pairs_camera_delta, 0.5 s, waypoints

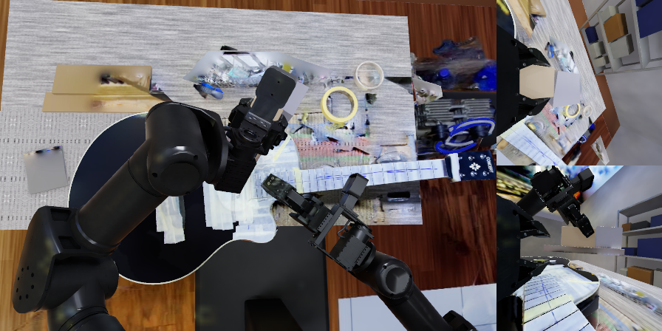R 43 35 707, -80 -60 2, -7 12 99, 49. L 32 -104 677, 23 -46 86, 88 47 1, 61. Camera 869, 9 -13 -99

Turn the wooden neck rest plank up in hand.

R: position x=-58 y=-39 z=+2 rotation rx=-1.5 ry=-1.7 rz=+0.1 grip=+1 | L: position x=+0 y=+0 z=+0 rotation rx=+0.0 ry=-0.1 rz=+0.0 grip=-21
